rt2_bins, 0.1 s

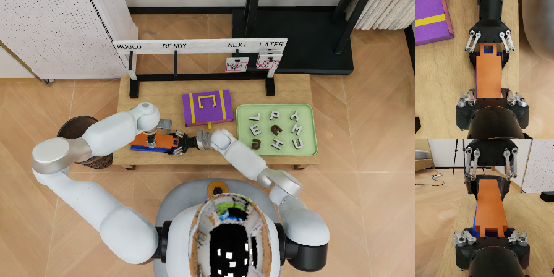R 420 244 231, 6 91 -41, 100 -7 0, 78. L 425 287 287, 0 8 -100, -100 6 0, 60. Camera 32 32 1584, 29 1 -96, 0 -100 -1

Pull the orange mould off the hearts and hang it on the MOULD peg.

0 128 127 127 127 128 128 14 129 134 134 127 128 129 136
